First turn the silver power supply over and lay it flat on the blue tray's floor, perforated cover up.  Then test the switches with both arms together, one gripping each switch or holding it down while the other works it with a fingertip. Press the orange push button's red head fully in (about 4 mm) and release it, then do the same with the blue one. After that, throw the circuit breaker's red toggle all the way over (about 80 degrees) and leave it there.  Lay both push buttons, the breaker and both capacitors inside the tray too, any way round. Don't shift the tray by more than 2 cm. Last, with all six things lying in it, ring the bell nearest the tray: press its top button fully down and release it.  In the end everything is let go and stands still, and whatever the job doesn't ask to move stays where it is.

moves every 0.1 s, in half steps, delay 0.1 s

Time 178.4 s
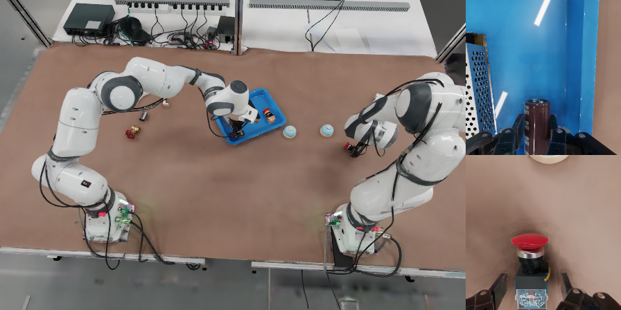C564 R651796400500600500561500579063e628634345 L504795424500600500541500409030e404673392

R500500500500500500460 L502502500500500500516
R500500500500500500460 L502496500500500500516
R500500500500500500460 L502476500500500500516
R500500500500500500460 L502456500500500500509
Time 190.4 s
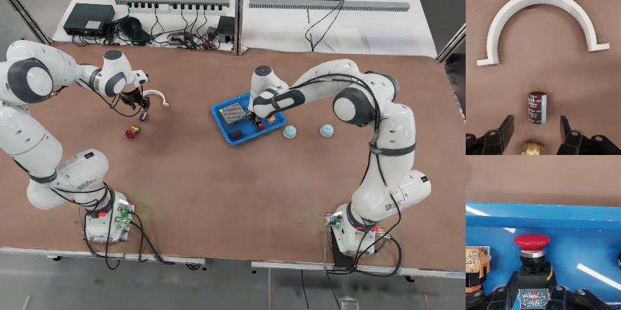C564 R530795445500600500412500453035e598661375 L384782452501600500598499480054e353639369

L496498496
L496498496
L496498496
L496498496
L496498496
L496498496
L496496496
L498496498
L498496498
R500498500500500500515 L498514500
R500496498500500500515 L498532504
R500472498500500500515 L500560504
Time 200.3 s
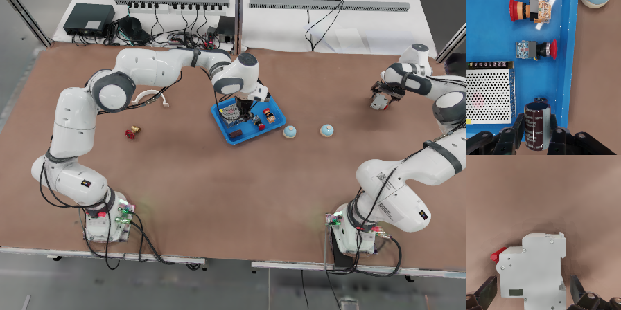C564 R700796478500600499413500550083e684685368 L516769427501600499545499411029e406670388

L532674540502510502490
Re510510493 L516648541504506500490
Re510510493 L510620541506506498490
L510584537506506498490
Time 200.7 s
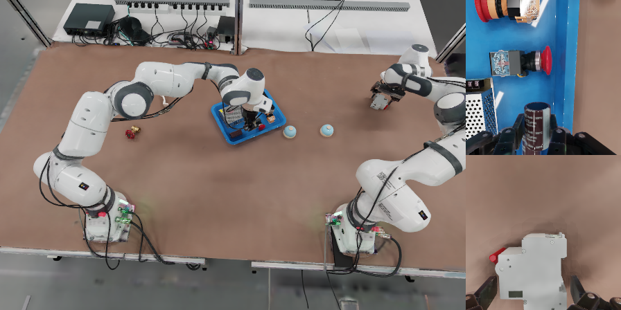C564 R700796478500600500413500550083e685685368 L519787427499600497543497410029e413682390

L510560533508506498490
L510544531510506499490
L508538530510506499490
L508536528510506499490
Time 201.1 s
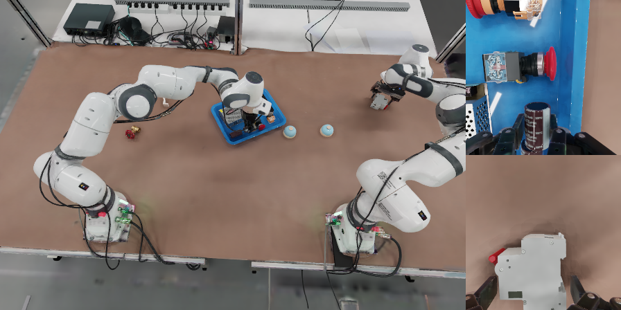C564 R700797478499600500413499550083e686686367 L519791428500600496543496410029e414685391

L506538528508506500490
L504538528508506500490
L502538530508506500490
L505536524506504500490
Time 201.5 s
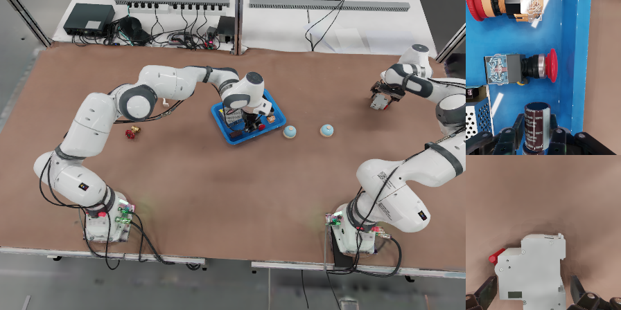C564 R700796478500600500413500550083e686686367 L519792430499600498543498410029e414686391

L507528514
L506514506
L500500500
L500500500
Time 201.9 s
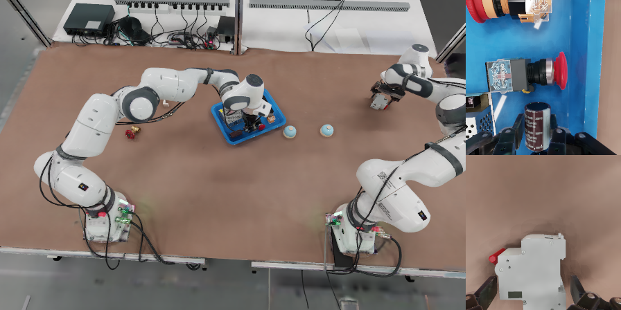C564 R700796478500600500413500550083e686686367 L520795432499600499542500409029e415689391

hold
hold
R500500500500500500460 L498498500500500500516
R500500500500500500460 L498496500500500500516
R500500500500500500460 L498474500500500500516
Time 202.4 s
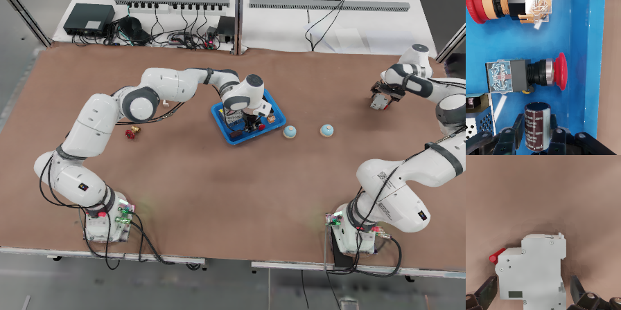C564 R700796478500600500413500550075e686686367 L520795432499600499542500409033e415689391

R500500500500500500460 L498452498500500500509
R500478500500500500460 L498404502498502498500
R500456500500500500460 L494360502
R490406499500504502460 L483332517494512492500
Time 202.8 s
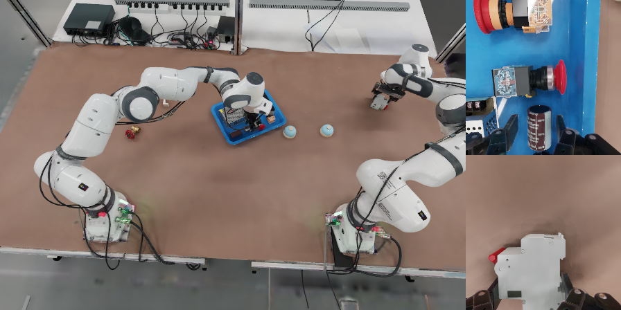C564 R700796478500600500413500550065e685686367 L522791433502600501541500409045e414687391

R480360495500510502490 L474322528489520487500
R449342485502526506490 L464342544485530477500
R418340475502540508490e479388447 L459368554482536471500
R371378459501560514490 L459402558482540465500
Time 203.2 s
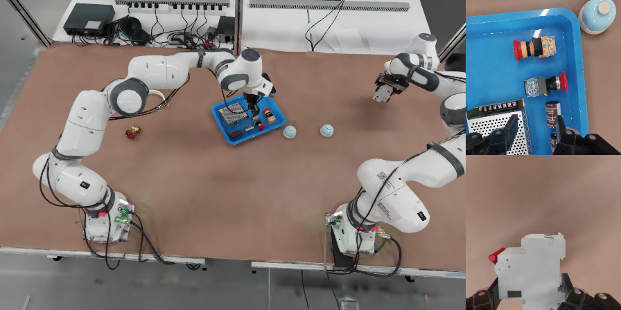C564 R695777481497600503419496559065e684679364 L522765444513599499528495404045e407679393

R336418443497576518490 L467422558482542461500
R316458434495586522490 L477434555484542457500
R310482437495592522490 L489438553485542455500
R312492437493594524490 L499440554487542451500
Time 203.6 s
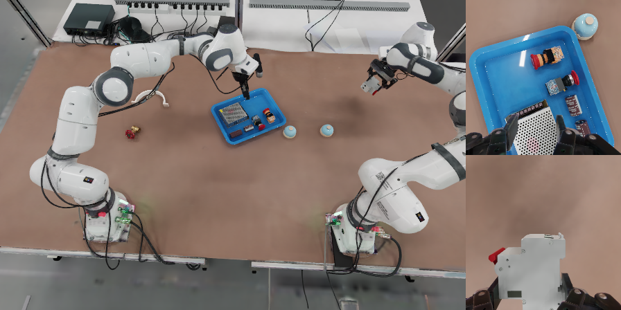C564 R673767479489599504446490583065e682669360 L517755456527596492507489401045e398678398

R318494436491596525490 L505436558489542447500
R322490438489596525490e430406466 L510434564493540444500
R328488440487598525490e420406471 L512434567493540442500
R332488442483598523490 L526444561495538442500
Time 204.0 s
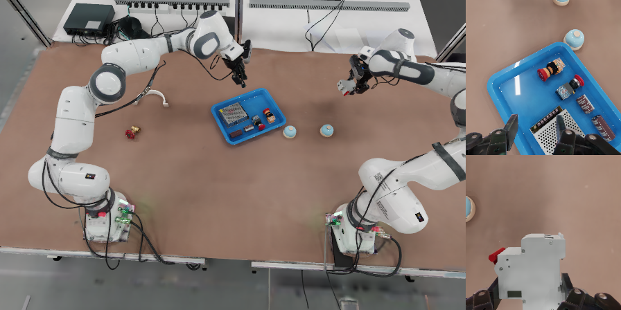C564 R642766474476597508492490599065e676661357 L514748468545588484483491402045e392684403

R337488447481598523490 L537456552495536444500
R335488451479598523490 L555482523495528454500
R337490455477598523490 L570504502494522462500
R341490459475596525490 L575512480493514474500
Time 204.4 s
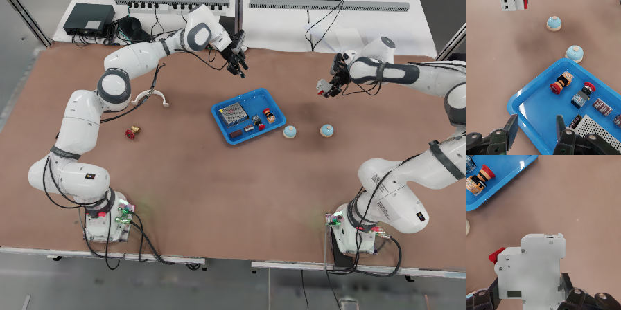C564 R609765467463592512544506589065e666653358 L517747480561576477465500406045e396696405

R344492463473596526490 L570508468491510482500
R348492467471596526490 L552494469491506486500
R348492471469594526490 L535480474491504488500e535516482
R350492475467594526490 L517470481491504490500
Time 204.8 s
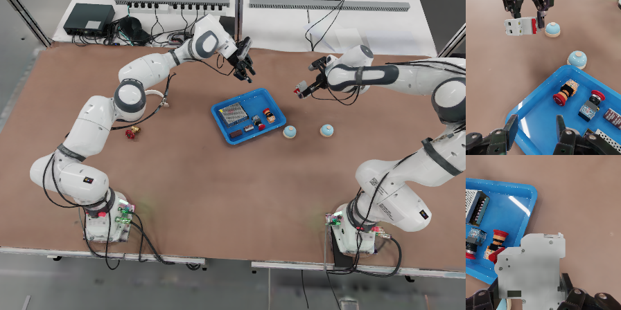C564 R579763461453587514575531558065e656649361 L526754477564573475463501407045e405704402

R355492478466594528490 L507464486492504492500e506496496
R359494482464592528490 L507462486492504492500
R361494486462590528490 L509464481494504492500e502492498
R375494491463584526490 L511466481494504492500e498490500
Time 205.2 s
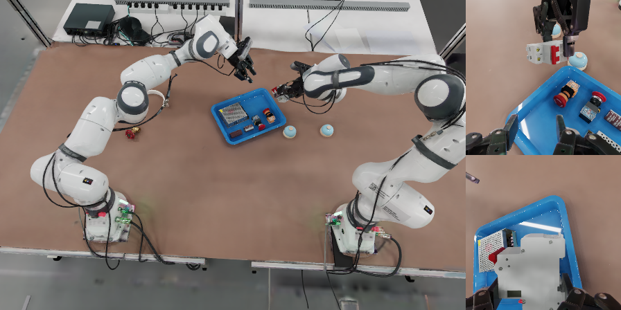C564 R553762456445582516583552519065e646648365 L525753478564572475463501407045e406705401

R390494496467576524490 L511468479494504492500e496490502
R424492508477560517490 L509472481494504494500
R455490519483548513490 L505476484496504496500
R486492527490536509490 L499484490
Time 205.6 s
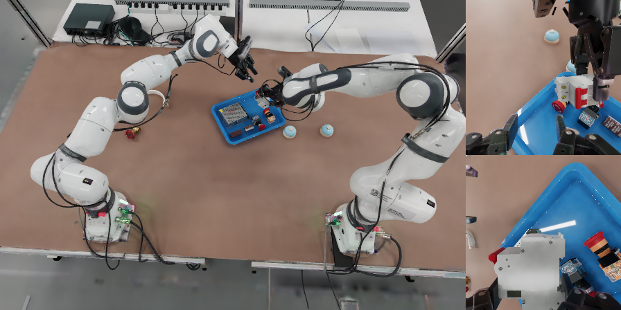C564 R531762450440578519576563483065e635649369 L527751476566570473462500407045e407705401

R506492534496528504490 L498490496
R518496533500520502490 L494494498
R522496533502516500490 L494496500
R524496531504514500490 L494498500
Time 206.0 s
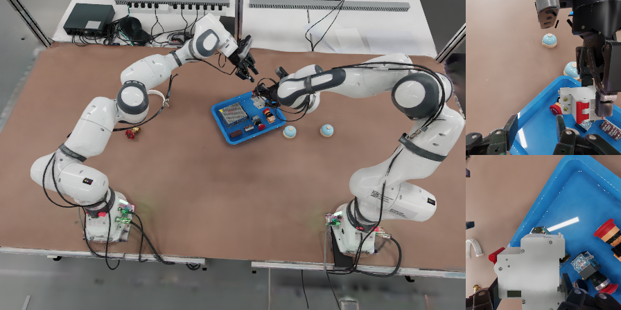C564 R528762450439577520572564473065e632649370 L527749475566569472461500408045e407705401

R522496529504514500490 L496500500
R522498529504512498490
R522498527504512498490 L500504498
R517498523504510498490
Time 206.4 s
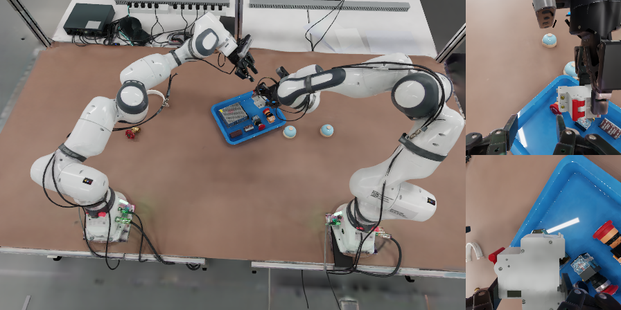C564 R529762452440577522571564471065e631649370 L527749475566569472461500408045e407704401

R513496515504506498490
R508494506
R506496500
R506496498
